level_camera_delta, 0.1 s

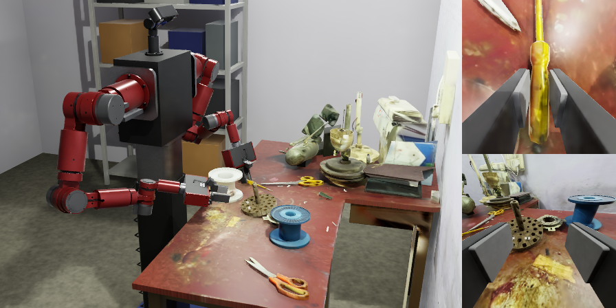R -22 759 1662, 98 19 11, 10 6 -99, 56. L 63 841 1993, 27 93 -24, -66 0 -75, 19. Camera 860, 0 34 94, 100 0 0

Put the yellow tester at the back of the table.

R500500500500500500499 L500495501500500500481
